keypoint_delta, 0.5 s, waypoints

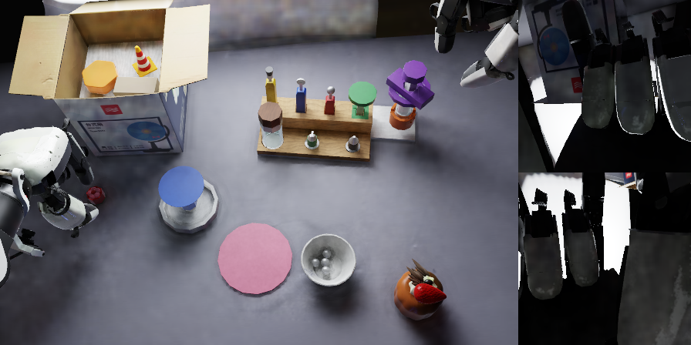R 190 509 410, -71 64 -29, 38 0 -93, 37, tips 40 102 69, 43 41 74, 22 73 5, 37 71 -9, 48 71 -25. L -283 651 325, 73 66 19, -21 -5 98, 32, tips 44 -100 70, 44 -42 73, 22 -72 11, 34 -72 -3, 47 -70 -18. Camera 712, -7 88 47, 100 8 0

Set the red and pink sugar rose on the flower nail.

R503498497497498507502498495t500500500l500500500 L478528512498492518513487511t500500500i500500500r500500500
